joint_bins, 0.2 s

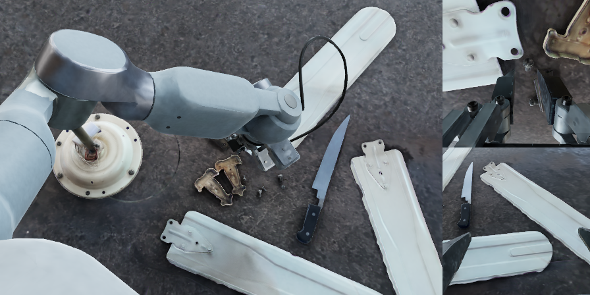R joints -114 72 27 122 12 -14 2, 289 -200 208, 79 15 -60, 16 -99 -3, 101. L joints 10 -66 66 -57 19 30 58, 486 218 25, 7 25 -97, -96 29 0, 22. Camera 111 -15 1172, 28 21 -94, 60 -80 0

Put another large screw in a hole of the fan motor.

128 128 128 128 128 128 128 255 129 126 128 131 128 126 127 54
